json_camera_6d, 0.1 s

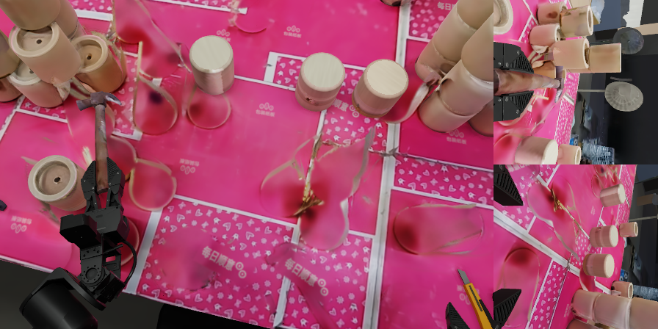R 448 257 745, -22 -57 79, 97 -24 10, 108. L -312 5 798, -24 -80 55, 97 -23 9, 25. Camera 1021, 0 -31 -95
{"right": {"position": [0.448, 0.257, 0.745], "rotation": [-0.136, -0.788, -0.600, 0.966, -0.239, 0.096], "gripper": 0.108}, "left": {"position": [-0.312, 0.005, 0.798], "rotation": [-0.055, -0.552, -0.832, 0.970, -0.227, 0.086], "gripper": 0.025}}

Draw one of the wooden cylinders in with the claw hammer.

{"right": {"position": [0.448, 0.257, 0.745], "rotation": [-0.136, -0.788, -0.600, 0.966, -0.239, 0.096], "gripper": 0.108}, "left": {"position": [-0.273, -0.030, 0.770], "rotation": [-0.054, -0.567, -0.822, 0.983, -0.174, 0.056], "gripper": 0.000}}
